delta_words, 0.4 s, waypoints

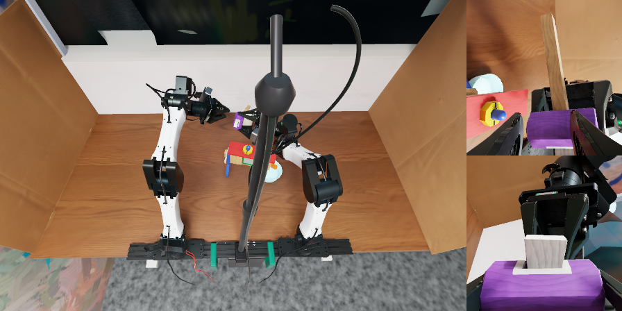R 29 663 594, -98 -15 14, 17 -97 18, 64. L -27 653 626, 87 42 24, 44 -90 -1, 30. Camera 995, 1 84 55, 100 -1 0

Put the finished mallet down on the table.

R close 15 L right 35 down 14 away 16 tipnear 17 cw 6 tipright 17 open 1
